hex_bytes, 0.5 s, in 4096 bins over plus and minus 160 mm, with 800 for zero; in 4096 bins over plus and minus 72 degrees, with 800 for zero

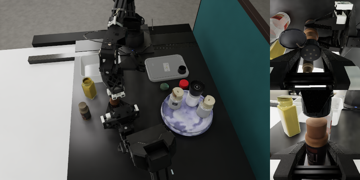R -86 760 489, -36 11 93, 93 -1 36, 36. L -85 675 483, -1 100 0, 37 0 -93, 35. Camera 815, 0 81 59, 100 0 0

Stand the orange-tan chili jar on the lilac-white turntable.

8008008008008008007DD8077F48CF800800800FFF
